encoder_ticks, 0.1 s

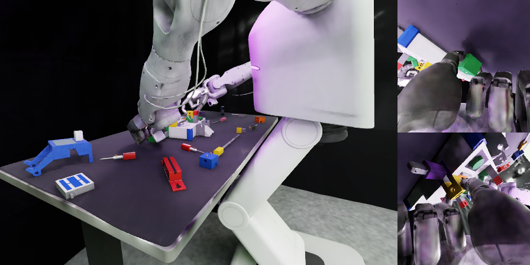R joints 66 -42 4 75 -89 -1 12, 487 -79 75, -13 63 -77, -98 -20 0, 28, tips -39 -76 199, -36 -112 198, -18 -75 99, 1 -78 90, 19 -87 80. L joints 83 -58 -32 87 -73 -24 -7, 466 222 21, 13 -49 -86, 97 23 2, 32, tips -44 76 197, -44 118 198, -17 75 101, 3 76 93, 21 82 84. Camera -30 775 243, 47 -85 -26, -88 -48 0
2795,1572,2089,2899,1032,2039,2180,28,-39,-76,199,-36,-112,198,-18,-75,99,1,-78,90,19,-87,80,2991,1390,1687,3038,1212,1779,1970,32,-44,76,197,-44,118,198,-17,75,101,3,76,93,21,82,84

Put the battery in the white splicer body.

2795,1572,2089,2899,1032,2039,2180,19,-39,-75,199,-36,-113,198,-18,-75,99,1,-78,90,19,-87,80,2990,1396,1689,3039,1213,1778,1964,23,-44,76,197,-44,118,198,-17,75,101,3,76,93,21,82,84
